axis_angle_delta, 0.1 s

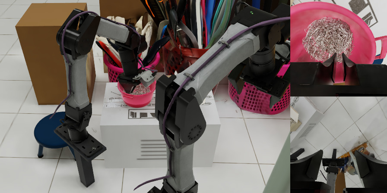R 274 -261 307, 49 0 -87, 2 -100 1, 87. L 286 246 47, 1 -28 -96, -100 -8 1, 14. Camera -389 -486 806, 57 54 -62, 69 -72 0

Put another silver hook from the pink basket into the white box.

right position: 0.0 0.0 0.0
left position: 0.0 0.0 -0.5; rotation: 0.13 0.72 0.68 0.7; gripper: 1.3
